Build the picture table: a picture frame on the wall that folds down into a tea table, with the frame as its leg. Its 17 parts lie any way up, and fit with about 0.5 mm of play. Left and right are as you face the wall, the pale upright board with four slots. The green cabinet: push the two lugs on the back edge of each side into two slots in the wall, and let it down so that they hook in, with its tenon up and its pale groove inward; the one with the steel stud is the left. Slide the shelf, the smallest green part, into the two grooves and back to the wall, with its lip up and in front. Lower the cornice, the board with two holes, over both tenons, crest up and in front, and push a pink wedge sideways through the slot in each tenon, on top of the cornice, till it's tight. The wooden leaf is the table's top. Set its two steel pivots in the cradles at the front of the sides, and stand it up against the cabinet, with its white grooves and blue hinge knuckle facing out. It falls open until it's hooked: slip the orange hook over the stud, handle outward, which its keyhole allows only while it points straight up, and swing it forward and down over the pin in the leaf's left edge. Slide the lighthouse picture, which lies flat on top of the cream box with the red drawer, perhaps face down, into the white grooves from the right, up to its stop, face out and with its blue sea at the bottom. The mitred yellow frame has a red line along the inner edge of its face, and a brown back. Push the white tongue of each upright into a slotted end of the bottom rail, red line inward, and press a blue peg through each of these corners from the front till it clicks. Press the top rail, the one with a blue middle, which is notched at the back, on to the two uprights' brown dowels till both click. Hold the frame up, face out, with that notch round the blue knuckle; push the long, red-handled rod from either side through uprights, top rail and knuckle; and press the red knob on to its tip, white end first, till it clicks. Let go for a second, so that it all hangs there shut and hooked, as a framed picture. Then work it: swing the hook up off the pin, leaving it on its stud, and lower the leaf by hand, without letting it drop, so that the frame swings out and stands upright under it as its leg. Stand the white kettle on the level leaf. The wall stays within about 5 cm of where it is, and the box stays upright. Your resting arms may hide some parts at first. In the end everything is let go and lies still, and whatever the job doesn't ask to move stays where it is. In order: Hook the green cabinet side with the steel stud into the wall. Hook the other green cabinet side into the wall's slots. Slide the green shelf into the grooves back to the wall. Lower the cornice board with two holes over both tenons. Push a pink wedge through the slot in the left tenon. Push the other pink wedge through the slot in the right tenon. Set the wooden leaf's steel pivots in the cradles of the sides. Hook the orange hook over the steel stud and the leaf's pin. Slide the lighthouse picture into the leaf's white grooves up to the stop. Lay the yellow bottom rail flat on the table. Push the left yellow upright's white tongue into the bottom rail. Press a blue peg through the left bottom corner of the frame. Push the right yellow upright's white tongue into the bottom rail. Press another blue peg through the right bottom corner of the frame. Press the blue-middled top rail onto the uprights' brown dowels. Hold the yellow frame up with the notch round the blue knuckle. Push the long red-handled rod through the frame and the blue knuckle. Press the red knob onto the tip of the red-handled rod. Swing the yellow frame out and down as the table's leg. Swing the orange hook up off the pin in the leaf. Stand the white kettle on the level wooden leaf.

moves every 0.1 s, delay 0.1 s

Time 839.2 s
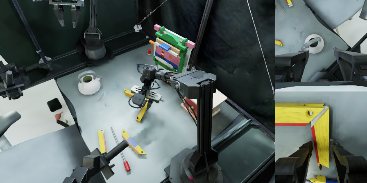C549 R505694388488597477589500455029 L418608444491588453598499481048

R495499501
R495499501
R495499501
R495499501
R495499501
R495499500
R495500500
R495500500
R495500500
R496500500
R495500500
R495500500
R495500500
R495499500
R493500500
R492499502
R492499502
R493499501
R495500501
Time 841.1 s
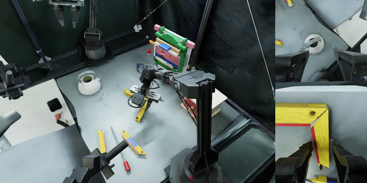C549 R505694388488597477589500455029 L418608444491588453598499481048

R495500501
R495500501
R495499501
R495499501
R495499501
R495499500
R495499500
R496499501
R496499501
R496499500
R496500500
R496500500
R497500500
R496499500
R497500500
R497499500
R497500500
R497499501
R497500500
R497500500500500500471
